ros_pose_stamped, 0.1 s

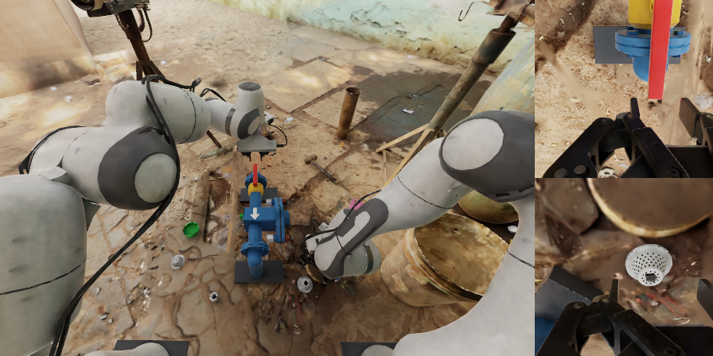R 282 -178 71, -24 25 -94, -71 -70 0, 76. L 706 48 286, 10 0 -100, -4 100 0, 44. Camera 60 -12 919, 64 1 -76, 1 -100 -1
right_pose: {position: {x: 0.2817, y: -0.1776, z: 0.0712}, orientation: {x: -0.909, y: 0.379, z: 0.161, w: 0.069}}
right_gripper: {position: 0.0764}
left_pose: {position: {x: 0.7064, y: 0.0480, z: 0.2859}, orientation: {x: -0.019, y: 0.999, z: -0.001, w: 0.049}}
left_gripper: {position: 0.0444}

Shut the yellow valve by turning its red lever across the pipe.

right_gripper: {position: 0.0765}
left_pose: {position: {x: 0.7081, y: 0.0525, z: 0.2607}, orientation: {x: -0.018, y: 0.999, z: -0.001, w: 0.049}}
left_gripper: {position: 0.0449}
